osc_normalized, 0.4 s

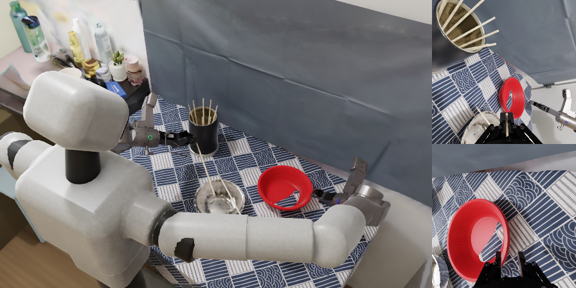R 490 -423 84, 42 51 -75, 15 -85 -50, 26. L 412 -13 213, 70 -56 -45, 5 -59 81, 3. Camera -336 -506 1154, 60 33 -73, 49 -87 0

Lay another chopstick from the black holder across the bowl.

[0.000, 0.000, 0.000, 0.000, 0.000, 0.000, 0.24, -0.096, -0.058, -0.290, -0.181, 0.221, 0.011, 1.00]
